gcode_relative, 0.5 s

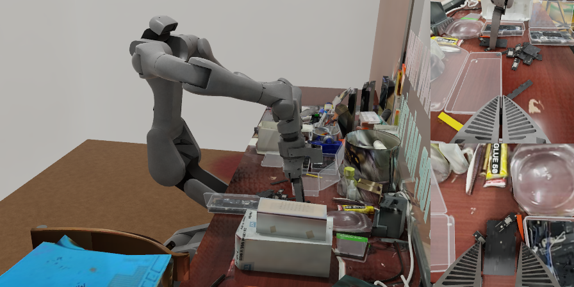R 327 -195 16, 19 4 -98, 16 -99 -1, 68. L 241 34 30, 17 -68 -71, -97 -24 0, 2. Base. Camera 592 -1737 796, -33 88 -34, 94 35 0

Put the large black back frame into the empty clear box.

T1 G91 G1 X-10.8 Y-0.8 Z-2.0 A0.0 B-0.2 C0.1 S67.3
T2 G91 G1 X0.0 Y0.0 Z0.0 A0.0 B0.0 C0.0 S0.0
